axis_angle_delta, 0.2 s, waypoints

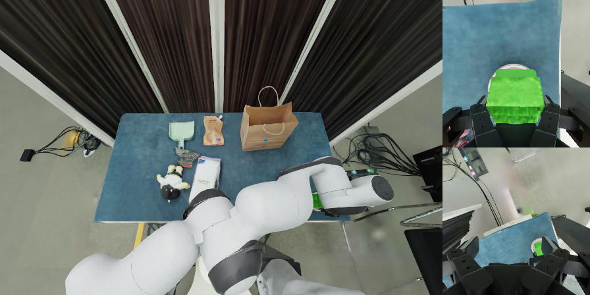R 365 -650 316, 2 1 -100, -94 35 -2, 85. L 305 -452 49, -1 0 -100, -100 5 1, 58. Camera 200 -18 870, 39 3 -92, 4 -100 -1

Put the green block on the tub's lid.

right position: 0.0 0.0 0.0; rotation: -0.91 0.11 0.41 0.1; gripper: 8.5
left position: 0.2 -0.1 -0.6; rotation: 0.01 -1.00 0.09 0.4; gripper: 1.8
